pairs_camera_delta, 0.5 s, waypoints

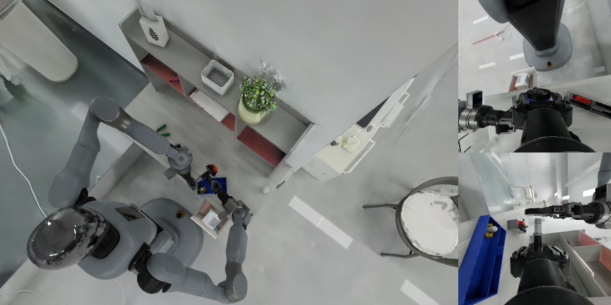R -125 121 1497, -64 -73 26, 6 -38 -92, 22. L -204 169 1471, 5 50 86, -64 -65 42, 72. Camera 1611, 0 -25 -97

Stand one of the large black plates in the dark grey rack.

R: position x=+0 y=+1 z=+2 rotation rx=-0.3 ry=+0.2 rz=-0.1 grip=-22 | L: position x=-35 y=-90 z=+42 rotation rx=+12.1 ry=+2.3 rz=+12.6 grip=-41
